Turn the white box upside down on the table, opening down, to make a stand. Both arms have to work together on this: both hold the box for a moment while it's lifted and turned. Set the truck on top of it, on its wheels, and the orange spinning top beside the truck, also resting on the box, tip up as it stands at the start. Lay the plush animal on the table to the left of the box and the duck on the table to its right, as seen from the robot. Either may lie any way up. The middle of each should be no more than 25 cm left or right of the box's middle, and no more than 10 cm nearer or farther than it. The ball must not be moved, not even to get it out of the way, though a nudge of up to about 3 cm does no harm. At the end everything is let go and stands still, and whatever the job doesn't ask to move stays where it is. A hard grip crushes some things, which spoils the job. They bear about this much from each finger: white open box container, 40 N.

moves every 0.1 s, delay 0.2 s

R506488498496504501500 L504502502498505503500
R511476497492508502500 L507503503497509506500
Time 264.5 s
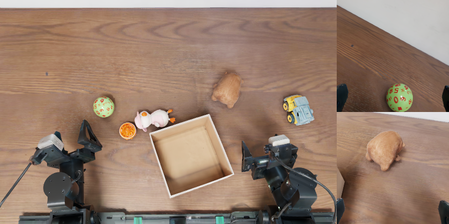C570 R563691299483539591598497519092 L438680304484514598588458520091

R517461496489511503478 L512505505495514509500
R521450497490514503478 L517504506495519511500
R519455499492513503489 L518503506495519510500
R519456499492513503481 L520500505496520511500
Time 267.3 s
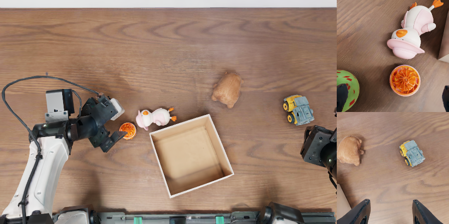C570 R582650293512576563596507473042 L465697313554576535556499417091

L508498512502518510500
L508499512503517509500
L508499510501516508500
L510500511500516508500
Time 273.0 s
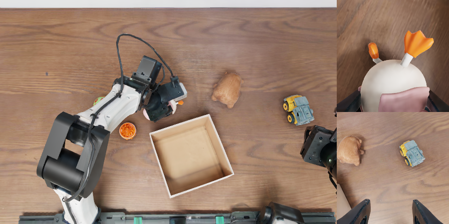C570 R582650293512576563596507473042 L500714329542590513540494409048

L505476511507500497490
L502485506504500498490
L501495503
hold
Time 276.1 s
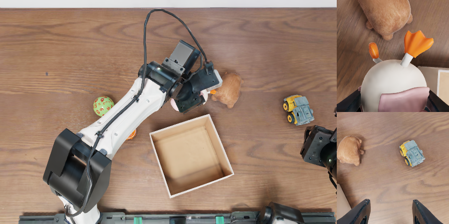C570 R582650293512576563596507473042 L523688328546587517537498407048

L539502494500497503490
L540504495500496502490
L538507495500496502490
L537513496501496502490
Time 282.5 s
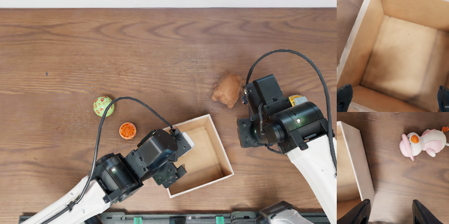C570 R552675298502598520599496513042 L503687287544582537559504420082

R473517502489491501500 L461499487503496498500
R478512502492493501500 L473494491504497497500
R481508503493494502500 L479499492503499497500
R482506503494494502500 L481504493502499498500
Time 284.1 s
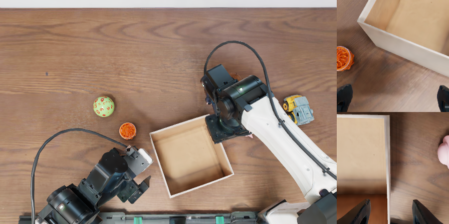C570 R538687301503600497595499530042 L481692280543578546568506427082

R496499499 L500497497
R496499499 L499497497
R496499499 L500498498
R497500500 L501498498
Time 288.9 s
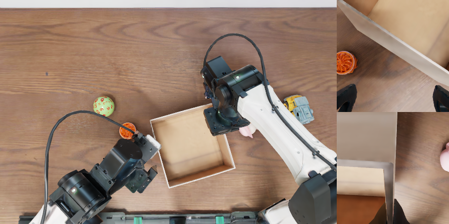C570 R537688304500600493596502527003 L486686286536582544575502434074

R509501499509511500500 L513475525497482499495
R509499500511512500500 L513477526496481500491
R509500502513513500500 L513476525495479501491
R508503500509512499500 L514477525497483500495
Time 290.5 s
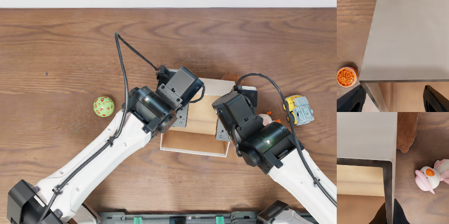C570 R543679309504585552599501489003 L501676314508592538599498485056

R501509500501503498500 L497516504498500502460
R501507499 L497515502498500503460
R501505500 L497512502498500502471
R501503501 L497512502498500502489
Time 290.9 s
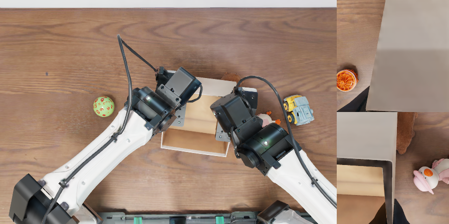C570 R543680309507585553599500487003 L500680316507592538599499486026

R500503500 L497512502
R499502500 L498511502
R499502500 L498510501
L497507501
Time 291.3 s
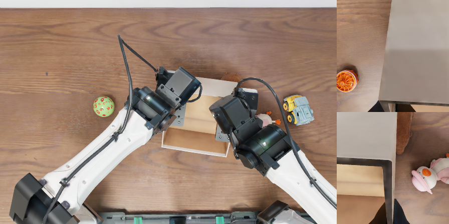C570 R544681309508584553599500485003 L500681316506592538599499485003

R498498499505499500500 L497501498504499501500
R498497498510499500500 L497496495510499500500
R498495496516499499500 L496493493517499499500
R500492495521500498500 L496486492523499498500
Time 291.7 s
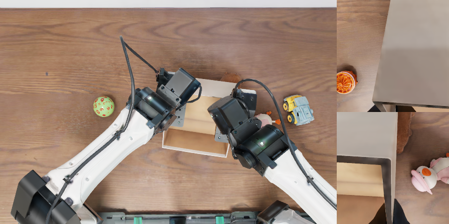C570 R543682309509584554599498486003 L499684316506593537599499485004

R501492495523501498500 L496487492525499498500
R502495495523501497500 L497490492524499498500
R503497495523501497500 L498494492524499498500
R503498495523501496500 L498495492524499498500
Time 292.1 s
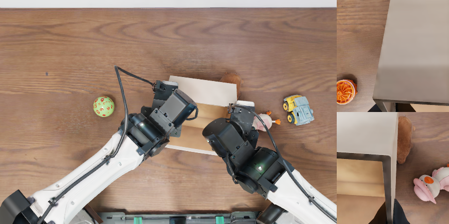C570 R542683307510570571599500487003 L499684314509582557599500485003

R503499495523502496500 L498497492524499498500
R502500495523502496500 L497498492523499498500
R503504496524502496500 L497502492523500498500
R503506496524501496500 L498505492523500498500
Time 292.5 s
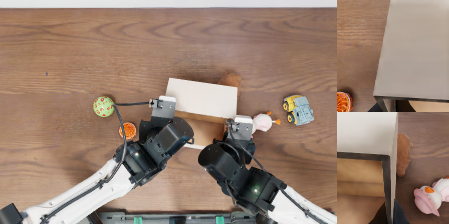C570 R542685306511550586599500487003 L498686313511564576599500486003

R504511496515501495500 L498510493515500500500
R503515497506501494500 L498514494507500502500
R503514499502501495500 L499513497503500503500
R504514499500501496500 L500512498502500503500
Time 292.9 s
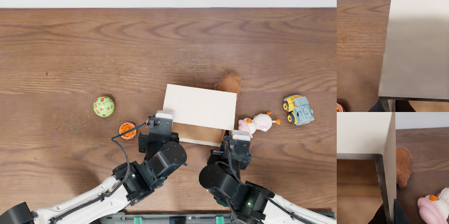C570 R542689305511528595599503487004 L498690311513546588599498486003

R504508499500501496500 L500506498501500503500
R503503499500501496500 L499501498501500503500
R502501498500500497540 L499500497501500502540
R502501497500500497540 L499499496501500502540
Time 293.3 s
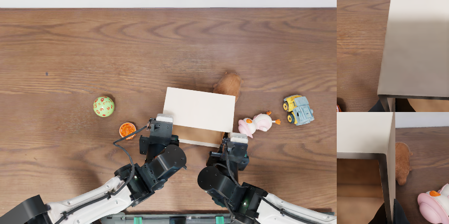C570 R542693305512527595599502487004 L498693311513545589599499486003

R501500489500501497529 L499496487501500502530
R501499481500501497510 L499493479501501501511
R500492475498499504505 L496488468501502497505
R498482475498499512500 L494483463501502492500
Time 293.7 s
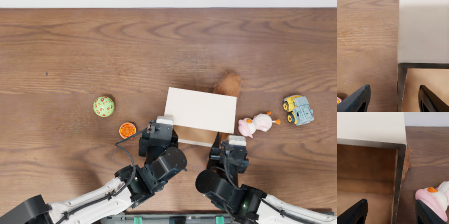C570 R543695302512529595599495489049 L497696309511547588599504485049

R496480483500500517500 L496483472501501491500
R499483488496499521500 L493485480498504487500
R507486489490496519500 L489488484493508484500
R513489490484493519500 L485491488489513482500
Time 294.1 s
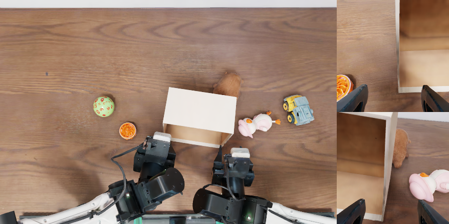C570 R544693293508534594600495493051 L495694298516549586598502480052

R513492492480492517500 L487494494487517482500
R514495493478490514500 L493500500486522484489
R512497493478486513500 L500503502485527485489
R509497493479483514492 L510505504485531485484
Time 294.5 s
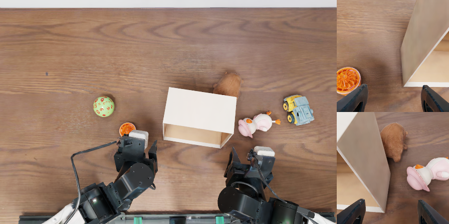C570 R552689291499546589598518492051 L485691298528551581596482478050

R503498492481478515492 L519504503486534483489
R491499496483473518487 L527502504488536481483
R483496501487469522490 L530494507490535479488
R475496509490468526486 L531483512493533478484
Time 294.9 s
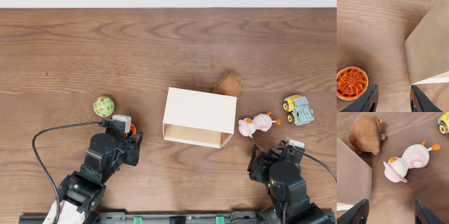C570 R565689292497562578593531478043 L479697304545560566589465472029

R469494515495468528490 L529478517495530477489
R465491520500470528486 L527476519497528477491
R470488522503475527490 L526477521497526477500
R474489522503479527487 L527476520497525478500
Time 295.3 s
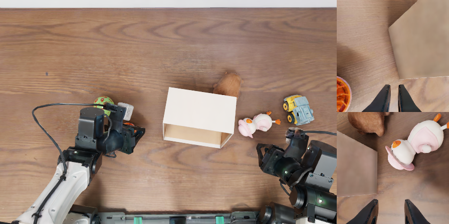C570 R564694295470572562586549484024 L484703308569561540573443462007

R477490522502482527491 L527476519496524478505
R478489521503484525494 L521475513500518483505
R481487518505487523500 L514474508505512487500
R483486515505489520500 L509475504507507491500
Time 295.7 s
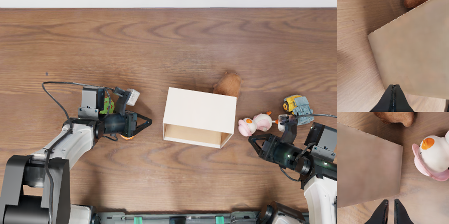C570 R558697301442565550572569494006 L489703314584551518553426459002

R487483511507491514500 L507479505506505494500
R489484510507492512500 L506482505505504495500
R490485510507493511500 L505482506505504496500
R490488510506493512500 L504486504504503496500
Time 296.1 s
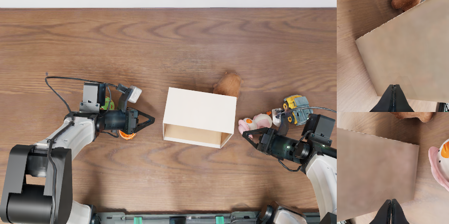C570 R555698304429556544560580496003 L491701315588545514546423456002

R489488509505492512500 L503491502503502498500
R489488509505492512500 L502496500
R489487509506493511500 L501497501
R492486508507494509500 L501497501
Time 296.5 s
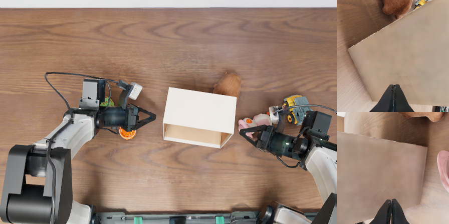C570 R553699306423550540554584498003 L492697316590542513543423452002

R494486506506496507500 L500498501
R496486505506497505500
R496487504506497505500
R497487504505497505500
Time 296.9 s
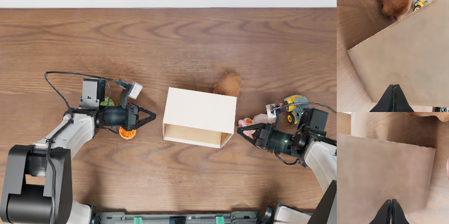C570 R551699307420546538550587500003 L492697316590542513542423452002

R497487504505497505500
R497489503505497504500
R498494501503498503500
R499497500
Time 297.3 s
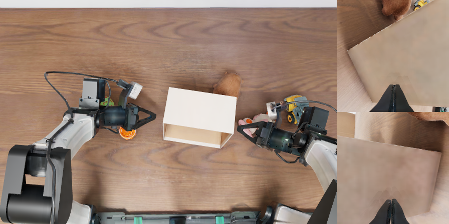C570 R551697308418543539548588503003 L492697316590542513542423452002

hold
hold
hold
hold
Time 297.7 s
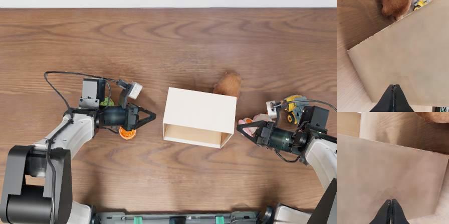C570 R550695308417540538546589506003 L492697316590542513542423451002

hold
R492506506500502499500 L512505504
R483510513 L525510508500501500500
R475514500493503501500 L528513499496501500500
R473517484486504503500 L524518487490499501500
R483514483486505502500 L512518487490497502500
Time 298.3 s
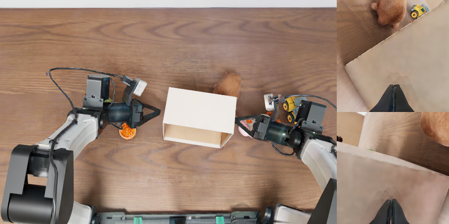C570 R547694313417538541548586517003 L497695319591539514540428444002

R487511485488503502500 L509518483489499501500
R488495483490500503500 L509499479490501500500
R488478480492498502500 L509482476492503500500
R487463478503494499500 L509468471501507500500
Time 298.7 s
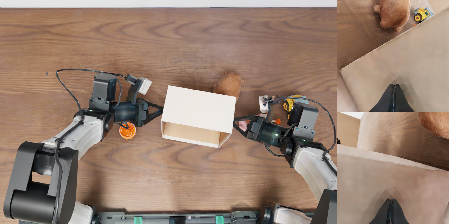C570 R545696313419540543548587508002 L498696320589541518544427448002

R489449486517491495500 L510455473512512499500
R491460492537481487500 L512464481534522501500
R491477496550473479500 L513477488551530503500
R492491496559467474500 L513491489561536506500
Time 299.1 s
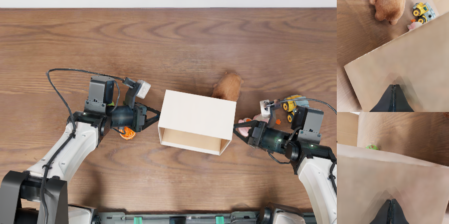C570 R543687306420544541551585509002 L497688314587546518548430447002

R491493496563464471500 L513495488566539507500
R491493496566462470500 L513495488570541508500
R491492496568462469500 L514494487571542508500
R490500492554469477500 L513502483555535505500
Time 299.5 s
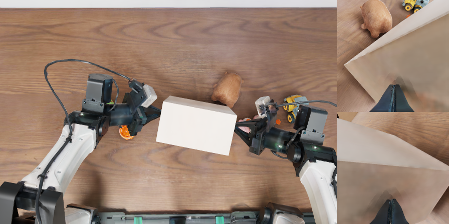C570 R544685306421544542561551561002 L497686315586546520533478408002

R489508487539476485500 L513511478538527501500
R488518481525482491500 L512520472524521499500
R487525476517486495500 L511528466515518499500
R488525477515487496500 L511527467512517498500
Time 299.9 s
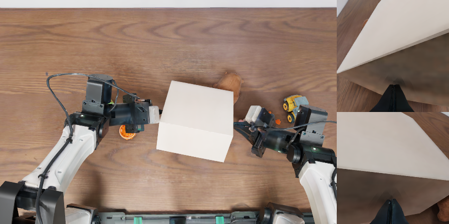C570 R544686307421544543547497588002 L497687316586545522506534406002

R488525478513488497500 L511527469510516498500
R488525479512488498500 L511529469508516498500
R488525479510489498500 L511531468506515498500
R489518481506491500500 L512525470502513497500
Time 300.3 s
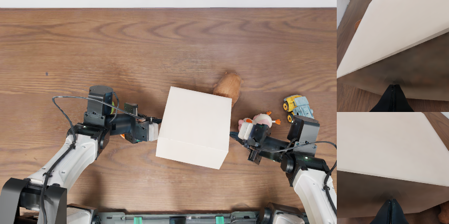C570 R543694303422544544538479590002 L496694313586545523497551414002

R490515484506491501500 L511522473501513497500
R491514487506491501500 L511520476501513497500
R491515487506492501500 L510521476500513497500
R491514486504493502500 L510519475499512496500
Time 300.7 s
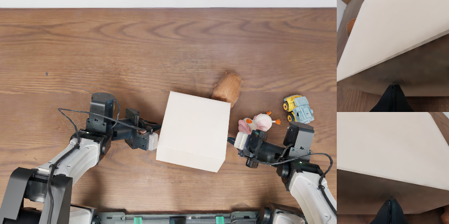C570 R543700301422544544532468589002 L496700311586545524490560421002

R492512485502493503500 L510516476499511496500
R492511486502494503500 L509515476498511496500
R493510487503494502500 L509514476498511496500
R493510487502494502500 L509515477498511495500
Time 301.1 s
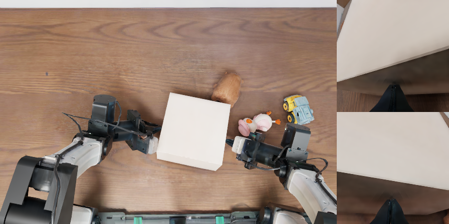C570 R543704301421544543526461588002 L496704311586545523486565425002

R493511486501495502500 L509514476497510495500
R493509486499496502500 L508514475494509496500
R493508485497497503500 L508513474492508497500
R493507485496497503500 L508513474491507497500
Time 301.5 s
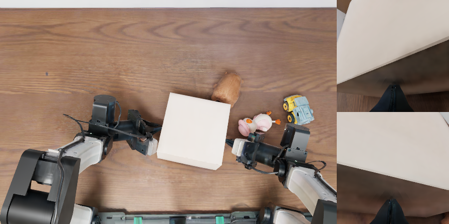C570 R543705302420542543523456587002 L496705312587543523483570430002

R493507485496498503500 L508513474491507497500
R493507486496498503500 L508513474491507497500
R493507485495498504500 L507512475491507497500
R493507485495498503500 L507512475491506497500
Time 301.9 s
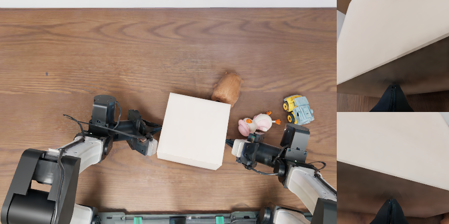C570 R543706302420542543522455586002 L496705312587543522483570431002

R493507485496498503500 L507512475491506497500
R500504492498499502500 L500506487495503498500
R507500498500500500500 L493501500499501500500
R507499500 L493500502500500500500
R511493503500504499500 L491496506499495501500
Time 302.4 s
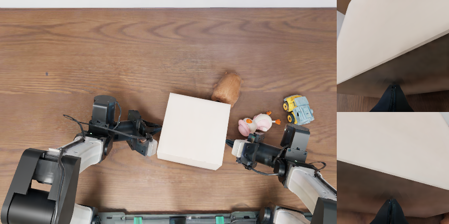C570 R543706301420542542522456587002 L496706311588543521482570430002

R515491501496508498500 L489494509496490502500
R522488502492513497500 L485492509491484504500
R528486507491517494500 L482493510488480506500
R532488511489519493500 L479496510485477507500
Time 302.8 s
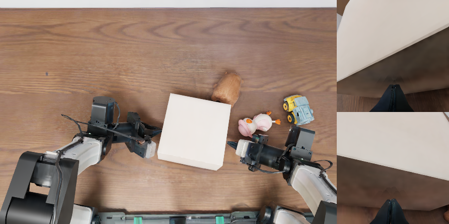C570 R546704300421544542526462589002 L495705309587545520482567428002

R533490513487520493500 L477498510484475507500
R533492514485522493500 L476499510484474507500
R534493515484523493500 L475499510484473507500
R535495515483524494506 L475500510484473507508
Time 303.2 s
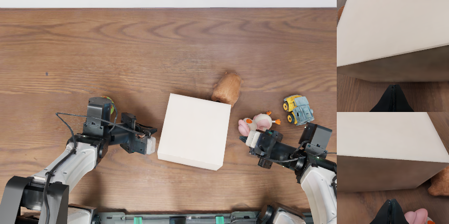C570 R554699302430553549538470587002 L491702309580553527491556417002

R536497515482524494506 L475500511485473508508
R536499514481524495515 L475499512486473508518
R537500513481525495513 L475496513487473508515
R538501513481525494519 L475496512487474507521
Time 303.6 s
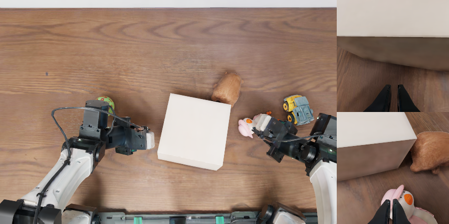C570 R563695307443564552553480582008 L486703308570564532506539408012

R539502513481525494514 L475496511488474507514
R539503513482526494520 L475496510488474507521
R539503512482526494514 L475496510488474508514
R539503511482526494520 L475495510488474508520
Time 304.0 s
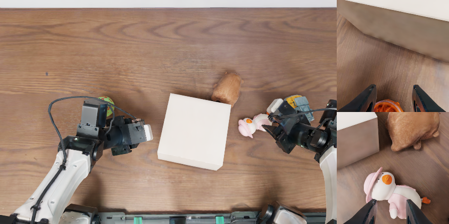C570 R572694312456575550568491573033 L481703307558574534523525406039

R540503511482526494514 L475495510488473508514
R540503511482526493519 L475495509488473508521
R541502510483526493513 L475496509489474508515
R541502510483526493520 L476497508489474508518
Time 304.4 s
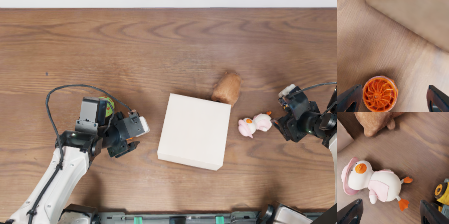C570 R581693317469585544581499558059 L475703306546583531541511410066

R540502510483526493514 L476498507488475508511
R539502509484525492516 L478500507489477508506
R535502507486523492510 L480500508492481507500
R531501505488520493505 L482500508494484506500
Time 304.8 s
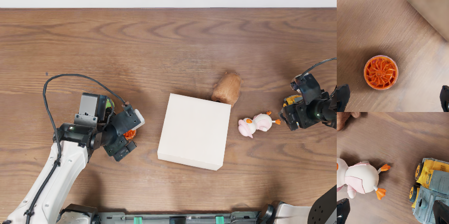C570 R591693322481592533591505540084 L470702305535590526558502418087

R523501502492515494500 L486500507497488505500
R520501501493513495500 L488500508498490505500
R519501500494511495500 L488500507499491504500
R519502501494511495500 L489500507499492504500
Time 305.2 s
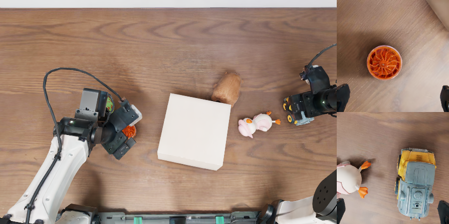C570 R597693324489596525596505526090 L468702305529593523566498425087

R518502500494511495500 L489500506499492504500
R518502500494511495500 L489500506498492504500
R518501500494511495500 L489500506498492504500
R517501500494510496500 L489499507499493504500
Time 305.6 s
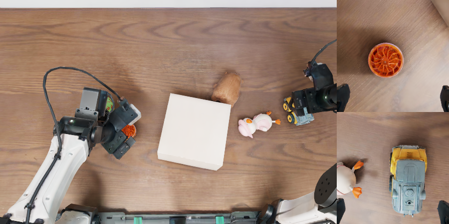C570 R600693326492597521598504520090 L467702305528593523568498427087

R514501499496508496500 L490499507500494504500
R512502498497506496500 L490500507500494504500
R510502496498505496500 L490500507500494504500
R510502496498505497500 L490500506500495503500
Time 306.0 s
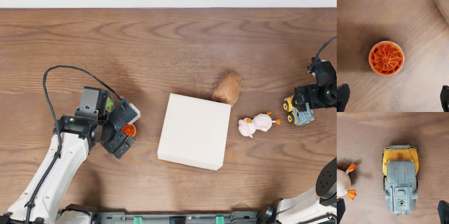C570 R602693327494598518599503515090 L467702305527594522569497428087

R509502495497505497500 L492500505500496503500
R509502495497505497500 L495500503500497502500
R507501497498504497500 L497500502
R505501499499502498500
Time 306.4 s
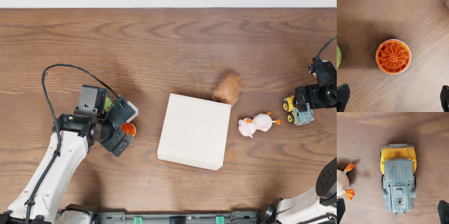C570 R603693327495598518599502513090 L465702306523595523572499431087

R503500499
hold
hold
hold
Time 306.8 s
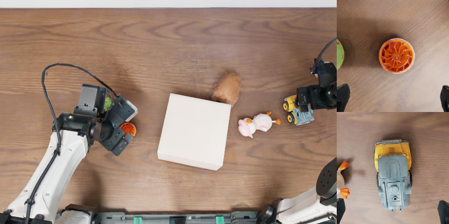C570 R605693326498599516599500510090 L465702307522595523573499432087

hold
R500512501500497500500
R500524501500494501500
R499538500499492501500
R495549495497491502500
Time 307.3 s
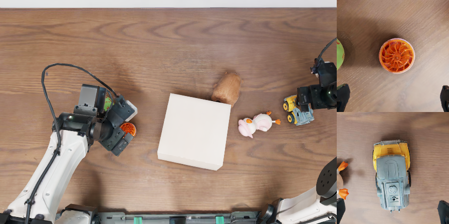C570 R605693327499598518599499511090 L464702307522595523573499432087

R492541493496493503500
R491537494497494503500
R492535497498496502500
R491534496498496503500
